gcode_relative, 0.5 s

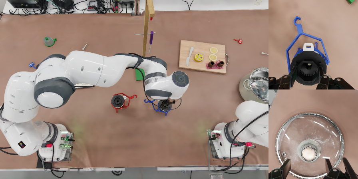R 74 -1021 122, 0 1 -100, -52 86 0, 70. L 164 -157 130, 0 0 -100, 76 -66 0, 45. Camera -92 24 1045, 36 1 -93, 0 -100 -1

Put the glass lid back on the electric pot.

T1 G91 G1 X1.5 Y-1.3 Z-29.5
T2 G91 G1 X0.3 Y0.1 Z28.8 A0.1 B0.1 C0.1 S57.8
